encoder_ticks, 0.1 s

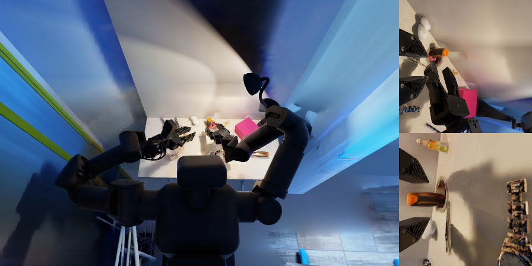R joints 58 -155 -21 -129 61 37 40, 492 -68 51, 74 31 -60, -38 92 0, 53. L joints -32 67 -33 -146 86 42 24, 398 44 166, 58 -64 -50, -74 -67 0, 29. Camera -144 -11 1173, 47 1 -88, 2 -100 0
2708,283,1808,582,2742,2466,2503,53,1683,2809,1673,386,3029,2527,2317,29

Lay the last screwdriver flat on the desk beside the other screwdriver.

2709,282,1806,586,2738,2465,2503,52,1683,2809,1673,386,3029,2527,2317,29
